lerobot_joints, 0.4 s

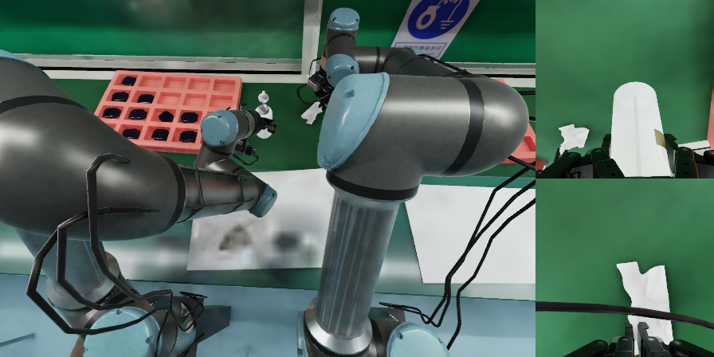R joints 87 -49 79 -120 -90 44, 721 -161 28, 0 0 -100, 73 68 0, 8. L joints 55 -64 126 -196 -81 -10, 612 45 80, 65 -26 -71, 37 93 0, 56. Camera 82 -11 752, 43 4 -90, 5 -100 -3
{"right_j1.pos": 87.3, "right_j2.pos": -49.2, "right_j3.pos": 79.1, "right_j4.pos": -119.6, "right_j5.pos": -90.2, "right_j6.pos": 44.2, "right_grip.pos": 9, "left_j1.pos": 55.0, "left_j2.pos": -63.6, "left_j3.pos": 126.2, "left_j4.pos": -196.4, "left_j5.pos": -80.7, "left_j6.pos": -9.7, "left_grip.pos": 64}

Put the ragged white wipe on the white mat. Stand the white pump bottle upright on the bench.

{"right_j1.pos": 87.3, "right_j2.pos": -49.3, "right_j3.pos": 79.0, "right_j4.pos": -119.5, "right_j5.pos": -90.2, "right_j6.pos": 44.2, "right_grip.pos": 0, "left_j1.pos": 55.0, "left_j2.pos": -63.8, "left_j3.pos": 126.0, "left_j4.pos": -196.2, "left_j5.pos": -80.7, "left_j6.pos": -9.8, "left_grip.pos": 18}
